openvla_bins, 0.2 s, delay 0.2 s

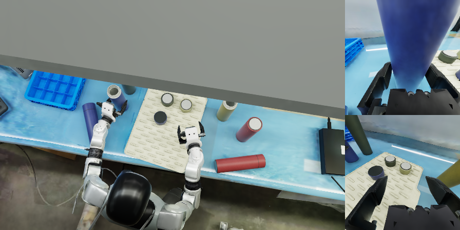R 72 46 1248, -14 -75 65, 98 -21 -3, 84. L -245 -74 1323, 41 -81 43, 91 39 -13, 62. Camera 1328, 0 -29 -96

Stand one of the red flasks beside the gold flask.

166 149 126 141 139 173 254 128 128 128 128 128 128 63
